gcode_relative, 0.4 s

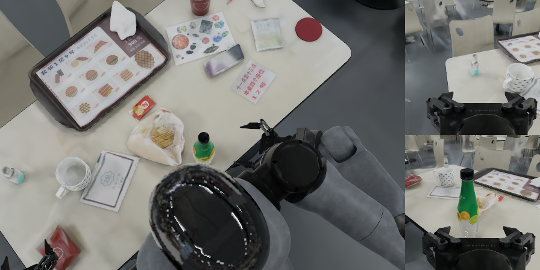R 168 -265 138, 68 53 -51, 62 -78 0, 102. L 306 341 182, 80 -21 -57, -27 -96 -2, 102. Camera -51 49 1416, 23 -19 -95, -65 -76 0

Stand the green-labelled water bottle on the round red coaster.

T1 G91 G1 X-5.8 Y8.1 Z-5.8 A0.1 B-0.5 C1.0 S101.8
